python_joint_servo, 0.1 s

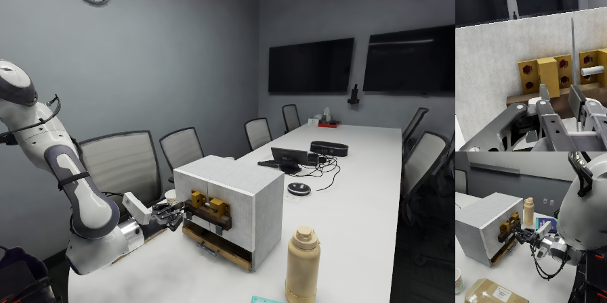R joints 50 58 -36 -141 -144 97 38, 574 -76 237, 97 -22 4, -22 -96 -15, 29. Camera 64 -586 664, 81 50 -30, 51 -86 -3
arm.servo_j([0.872, 1.007, -0.636, -2.465, -2.506, 1.690, 0.661])
arm.gripper.move(0.029)

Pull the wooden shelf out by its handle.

arm.servo_j([0.815, 0.879, -0.591, -2.463, -2.446, 1.887, 0.724])
arm.gripper.move(0.028)
